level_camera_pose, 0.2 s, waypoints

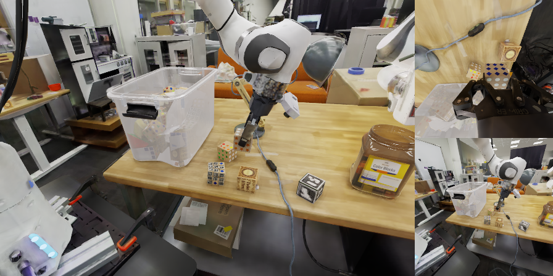R 101 346 588, -33 94 9, -30 -1 -95, 56. Camera 486, -3 49 87, 100 5 0
R525587397467594509470499405056

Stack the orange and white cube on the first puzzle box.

R527587388470595510468500405017
